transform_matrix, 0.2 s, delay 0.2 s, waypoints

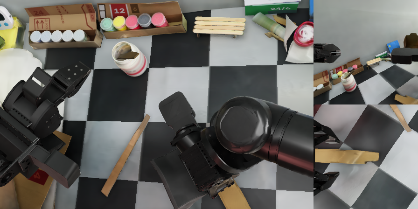R 227 -91 46, 1 2 -100, 47 -88 -1, 67. L 391 114 242, 75 -52 -41, -25 36 -90, 0. Camera 131 -213 852, 28 28 -92, -1 -96 -29
right matrix: 0.882 0.472 0.010 0.227 0.472 -0.882 0.017 -0.091 0.017 -0.010 -1.000 0.046; gripper: 0.067
left matrix: -0.617 -0.248 0.747 0.391 -0.775 0.356 -0.522 0.114 -0.137 -0.901 -0.412 0.242; gripper: 0.000

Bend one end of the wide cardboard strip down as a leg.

right matrix: 0.881 0.473 0.005 0.221 0.473 -0.881 0.016 -0.094 0.012 -0.012 -1.000 0.040
left matrix: -0.610 -0.254 0.751 0.391 -0.782 0.347 -0.518 0.114 -0.129 -0.903 -0.410 0.241
